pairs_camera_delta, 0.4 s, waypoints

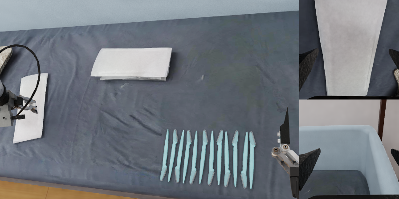R 254 13 476, 13 -91 39, 95 0 -31, 97. L -415 51 1075, 9 38 92, -99 13 5, 96. Camera 858, -30 -44 -84

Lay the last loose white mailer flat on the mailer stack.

L: position x=+5 y=+12 z=+27 rotation rx=-0.1 ry=+0.1 rz=-0.1 grip=+1
